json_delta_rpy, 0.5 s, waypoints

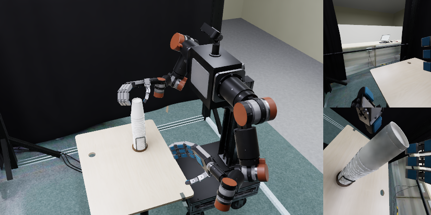R 453 -116 376, 9 57 -82, -99 16 0, 80, tips -100 -52 144, -124 -147 145, -98 -166 142, -71 -183 139. L 399 483 312, 94 2 -33, 14 -93 34, 144, tips -104 36 147, -157 205 127, -127 221 126, -95 234 127. Camera 870 1474 1454, -28 -78 -56, -94 34 0

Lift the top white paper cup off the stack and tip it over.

{"right": {"position": {"x": 0.9, "y": -1.9, "z": -4.7}, "rotation": {"roll": 0.1, "pitch": 0.0, "yaw": 0.0}, "grip": 0.37, "thumb": {"thumb_x": 1.0, "thumb_y": -5.4, "thumb_z": -2.7}, "index": {"index_x": 11.3, "index_y": 16.0, "index_z": -2.1}, "middle": {"middle_x": 17.1, "middle_y": 26.2, "middle_z": -4.7}, "ring": {"ring_x": 16.2, "ring_y": 27.0, "ring_z": -4.9}}}
